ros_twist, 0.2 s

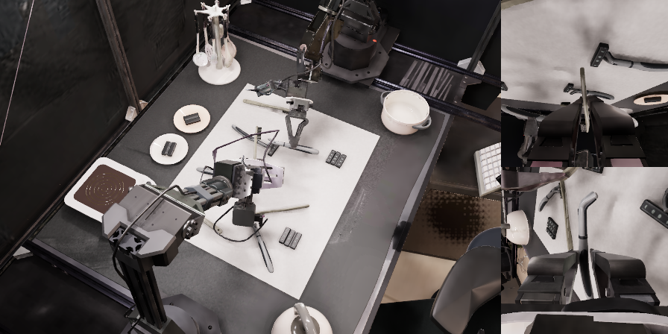R -6 -60 79, -19 76 -62, 30 -56 -77, 10. L 47 36 69, 23 -64 -73, 93 36 -2, 3. Camera -244 589 989, 27 -49 -83, -88 -48 0

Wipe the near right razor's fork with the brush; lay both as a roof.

right_twist: {linear: {x: 0.000, y: 0.000, z: 0.000}, angular: {x: 0.00, y: 0.00, z: 0.00}}
right_gripper: {position: 0.000}
left_twist: {linear: {x: -0.027, y: -0.016, z: -0.013}, angular: {x: 0.04, y: 0.00, z: -0.05}}
left_gripper: {position: 0.000}
